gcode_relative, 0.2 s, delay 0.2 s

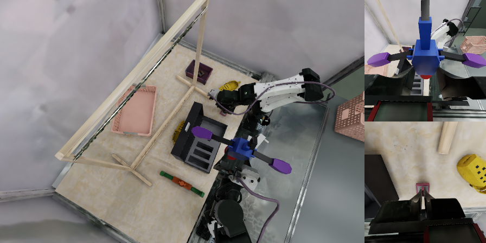R 165 -238 28, 34 0 -94, 0 -100 0, 6. L 84 65 418, 7 -99 -8, -100 -7 1, 62. Camera 206 209 1007, 14 -27 -95, -89 -46 0

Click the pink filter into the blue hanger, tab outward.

T1 G91 G1 X-9.6 Y19.0 Z48.7 A7.1 B-6.2 C8.7 S0.0
T2 G91 G1 X0.0 Y0.0 Z0.0 A0.0 B0.0 C0.0 S21.5
